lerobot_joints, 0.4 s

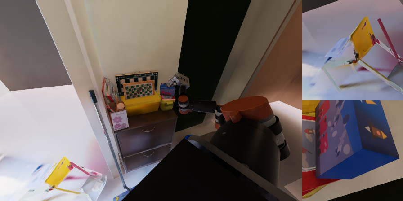R joints 139 -38 27 80 -38 -80 -51, 632 -750 274, 57 6 -82, -11 99 0, 82, tips -100 -50 144, -126 -150 145, -99 -167 142, -71 -183 139. L joints -80 -76 -122 71 -67 -99 8, 451 441 -158, 86 30 -40, 31 -95 -6, 144, tips -105 36 147, -157 205 127, -127 222 126, -95 235 127. Torso joints 515. Base. Head -42 34. Camera 111 -37 677, 62 -55 -56, -67 -75 0
{"right_j1.pos": 139.5, "right_j2.pos": -38.0, "right_j3.pos": 26.5, "right_j4.pos": 80.1, "right_j5.pos": -37.9, "right_j6.pos": -80.2, "right_j7.pos": -51.3, "right_grip.pos": 58, "right_thumb_x.pos": -99.6, "right_thumb_y.pos": -50.2, "right_thumb_z.pos": 144.3, "right_index_x.pos": -126.0, "right_index_y.pos": -149.8, "right_index_z.pos": 145.1, "right_middle_x.pos": -98.9, "right_middle_y.pos": -167.4, "right_middle_z.pos": 142.1, "right_ring_x.pos": -70.7, "right_ring_y.pos": -183.1, "right_ring_z.pos": 139.2, "left_j1.pos": -79.8, "left_j2.pos": -76.0, "left_j3.pos": -121.7, "left_j4.pos": 71.5, "left_j5.pos": -67.2, "left_j6.pos": -99.5, "left_j7.pos": 7.9, "left_grip.pos": 100, "left_thumb_x.pos": -104.9, "left_thumb_y.pos": 35.7, "left_thumb_z.pos": 147.0, "left_index_x.pos": -157.0, "left_index_y.pos": 204.7, "left_index_z.pos": 126.8, "left_middle_x.pos": -127.1, "left_middle_y.pos": 221.9, "left_middle_z.pos": 126.1, "left_ring_x.pos": -94.7, "left_ring_y.pos": 234.8, "left_ring_z.pos": 126.9, "t1.pos": 514.9, "forward.pos": 0.0, "left.pos": 0.0, "turn_left.pos": 0.0, "pan.pos": -42.1, "tilt.pos": 33.9}

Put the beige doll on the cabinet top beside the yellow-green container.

{"right_j1.pos": 140.9, "right_j2.pos": -37.4, "right_j3.pos": 27.5, "right_j4.pos": 81.6, "right_j5.pos": -36.7, "right_j6.pos": -80.1, "right_j7.pos": -53.4, "right_grip.pos": 46, "right_thumb_x.pos": -99.1, "right_thumb_y.pos": -56.3, "right_thumb_z.pos": 141.5, "right_index_x.pos": -113.3, "right_index_y.pos": -131.9, "right_index_z.pos": 143.2, "right_middle_x.pos": -86.9, "right_middle_y.pos": -149.0, "right_middle_z.pos": 140.1, "right_ring_x.pos": -59.4, "right_ring_y.pos": -164.4, "right_ring_z.pos": 136.7, "left_j1.pos": -79.8, "left_j2.pos": -76.0, "left_j3.pos": -121.7, "left_j4.pos": 71.5, "left_j5.pos": -67.2, "left_j6.pos": -99.5, "left_j7.pos": 7.9, "left_grip.pos": 100, "left_thumb_x.pos": -104.6, "left_thumb_y.pos": 35.4, "left_thumb_z.pos": 147.0, "left_index_x.pos": -157.0, "left_index_y.pos": 204.7, "left_index_z.pos": 126.8, "left_middle_x.pos": -126.9, "left_middle_y.pos": 221.6, "left_middle_z.pos": 126.3, "left_ring_x.pos": -94.8, "left_ring_y.pos": 234.9, "left_ring_z.pos": 126.8, "t1.pos": 514.9, "forward.pos": 0.0, "left.pos": 0.0, "turn_left.pos": 0.0, "pan.pos": -42.1, "tilt.pos": 33.8}
